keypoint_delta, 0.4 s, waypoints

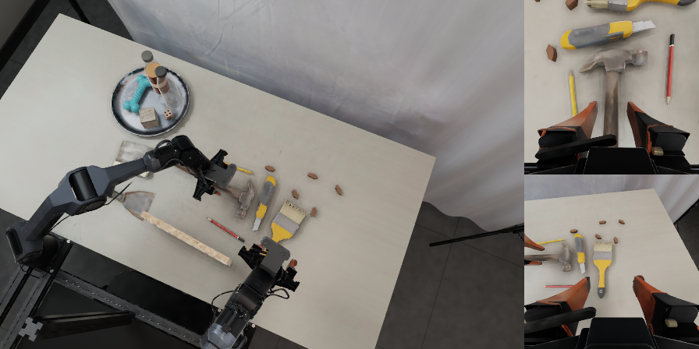R 40 1081 111, 33 79 51, 84 0 -55, 73. L -124 1206 338, 35 92 -16, -47 3 -88, 50. Camera 1242, 0 96 29, 100 0 0

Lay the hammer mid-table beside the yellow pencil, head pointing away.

R500500500496500502504500498 L509514494522498535483500459
